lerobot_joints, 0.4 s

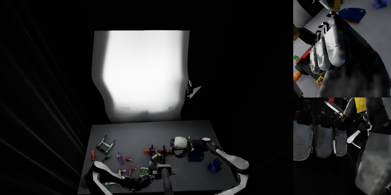R joints -42 -51 76 -64 64 5, 358 -159 165, -54 42 -73, -47 -87 -15, 16, tips 32 96 73, 33 53 78, 25 75 10, 40 75 -2, 55 74 -18. L joints 54 -81 44 -25 -38 -104, 355 -34 179, 100 1 6, 4 -86 -51, 16, tips 35 -94 68, 35 -51 69, 16 -73 11, 31 -72 -4, 44 -72 -18. Camera -56 55 1193, 70 -2 -71, -4 -100 -2
{"right_j1.pos": -41.9, "right_j2.pos": -51.4, "right_j3.pos": 75.6, "right_j4.pos": -63.7, "right_j5.pos": 63.5, "right_j6.pos": 4.9, "right_grip.pos": 17, "right_thumb_x.pos": 31.8, "right_thumb_y.pos": 95.5, "right_thumb_z.pos": 73.2, "right_index_x.pos": 32.9, "right_index_y.pos": 53.2, "right_index_z.pos": 78.2, "right_middle_x.pos": 24.8, "right_middle_y.pos": 74.8, "right_middle_z.pos": 9.9, "right_ring_x.pos": 40.1, "right_ring_y.pos": 74.7, "right_ring_z.pos": -1.6, "right_little_x.pos": 55.1, "right_little_y.pos": 74.2, "right_little_z.pos": -17.5, "left_j1.pos": 54.2, "left_j2.pos": -80.7, "left_j3.pos": 43.5, "left_j4.pos": -24.8, "left_j5.pos": -38.2, "left_j6.pos": -103.7, "left_grip.pos": 17, "left_thumb_x.pos": 35.3, "left_thumb_y.pos": -94.3, "left_thumb_z.pos": 67.8, "left_index_x.pos": 34.5, "left_index_y.pos": -51.2, "left_index_z.pos": 69.4, "left_middle_x.pos": 16.2, "left_middle_y.pos": -72.7, "left_middle_z.pos": 10.9, "left_ring_x.pos": 30.5, "left_ring_y.pos": -72.4, "left_ring_z.pos": -3.5, "left_little_x.pos": 43.9, "left_little_y.pos": -71.9, "left_little_z.pos": -17.8}

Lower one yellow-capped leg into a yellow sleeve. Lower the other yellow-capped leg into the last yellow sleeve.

{"right_j1.pos": -41.9, "right_j2.pos": -51.4, "right_j3.pos": 75.6, "right_j4.pos": -63.7, "right_j5.pos": 63.5, "right_j6.pos": 4.9, "right_grip.pos": 0, "right_thumb_x.pos": 31.7, "right_thumb_y.pos": 96.3, "right_thumb_z.pos": 73.4, "right_index_x.pos": 32.9, "right_index_y.pos": 52.6, "right_index_z.pos": 78.5, "right_middle_x.pos": 24.8, "right_middle_y.pos": 74.8, "right_middle_z.pos": 9.9, "right_ring_x.pos": 40.1, "right_ring_y.pos": 74.7, "right_ring_z.pos": -1.6, "right_little_x.pos": 55.1, "right_little_y.pos": 74.2, "right_little_z.pos": -17.5, "left_j1.pos": 55.4, "left_j2.pos": -86.2, "left_j3.pos": 42.8, "left_j4.pos": -18.4, "left_j5.pos": -42.2, "left_j6.pos": -119.8, "left_grip.pos": 0, "left_thumb_x.pos": 35.3, "left_thumb_y.pos": -94.6, "left_thumb_z.pos": 67.8, "left_index_x.pos": 34.5, "left_index_y.pos": -51.0, "left_index_z.pos": 69.5, "left_middle_x.pos": 16.2, "left_middle_y.pos": -72.7, "left_middle_z.pos": 10.9, "left_ring_x.pos": 30.5, "left_ring_y.pos": -72.4, "left_ring_z.pos": -3.5, "left_little_x.pos": 44.0, "left_little_y.pos": -71.9, "left_little_z.pos": -17.7}
